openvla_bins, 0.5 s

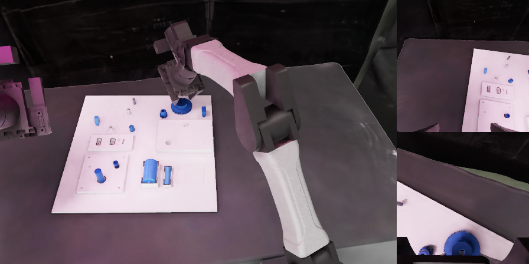R -45 -93 931, -25 18 95, 88 -36 30, 47. L -334 -4 630, -15 -14 98, 98 -14 13, 74. Camera 706, 1 -63 -77

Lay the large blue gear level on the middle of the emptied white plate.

129 129 129 128 128 128 161 128 128 128 128 128 128 254
